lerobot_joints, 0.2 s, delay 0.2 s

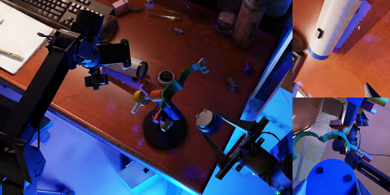R joints 14 58 18 43 -35 159, 291 -133 215, 66 75 3, -69 62 -36, 56. L joints -16 125 123 -60 -3 68, 516 161 145, 44 -8 -89, -89 -12 -43, 75. Camera 2 -4 879, 48 4 -88, 2 -100 -3
{"right_j1.pos": 13.8, "right_j2.pos": 57.9, "right_j3.pos": 18.2, "right_j4.pos": 42.6, "right_j5.pos": -35.0, "right_j6.pos": 158.7, "right_grip.pos": 63, "left_j1.pos": -16.4, "left_j2.pos": 124.8, "left_j3.pos": 123.5, "left_j4.pos": -59.9, "left_j5.pos": -2.9, "left_j6.pos": 68.3, "left_grip.pos": 85}

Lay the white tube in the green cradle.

{"right_j1.pos": 8.1, "right_j2.pos": 61.4, "right_j3.pos": 19.0, "right_j4.pos": 45.2, "right_j5.pos": -40.7, "right_j6.pos": 158.0, "right_grip.pos": 18, "left_j1.pos": -18.6, "left_j2.pos": 132.8, "left_j3.pos": 126.9, "left_j4.pos": -53.3, "left_j5.pos": -11.5, "left_j6.pos": 82.1, "left_grip.pos": 87}
